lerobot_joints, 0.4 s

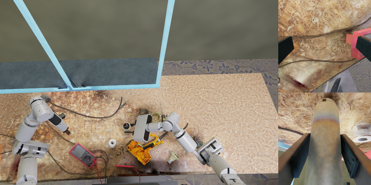R joints -54 88 51 -86 49 72 145, 433 46 78, 20 70 -68, -97 23 -5, 38. L joints -142 -66 124 -106 -62 131 -16, 417 422 189, -5 -3 -100, -63 -78 5, 94. Camera 36 -11 1274, 49 -2 -87, -4 -100 0
{"right_j1.pos": -53.9, "right_j2.pos": 87.8, "right_j3.pos": 51.1, "right_j4.pos": -85.7, "right_j5.pos": 48.9, "right_j6.pos": 71.8, "right_j7.pos": 145.4, "right_grip.pos": 41, "left_j1.pos": -142.0, "left_j2.pos": -66.1, "left_j3.pos": 123.5, "left_j4.pos": -105.9, "left_j5.pos": -62.5, "left_j6.pos": 130.8, "left_j7.pos": -16.0, "left_grip.pos": 100}

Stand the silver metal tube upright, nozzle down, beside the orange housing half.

{"right_j1.pos": -55.9, "right_j2.pos": 88.1, "right_j3.pos": 52.9, "right_j4.pos": -84.4, "right_j5.pos": 49.1, "right_j6.pos": 71.3, "right_j7.pos": 144.8, "right_grip.pos": 29, "left_j1.pos": -142.0, "left_j2.pos": -66.1, "left_j3.pos": 123.5, "left_j4.pos": -105.9, "left_j5.pos": -62.5, "left_j6.pos": 130.8, "left_j7.pos": -16.0, "left_grip.pos": 100}
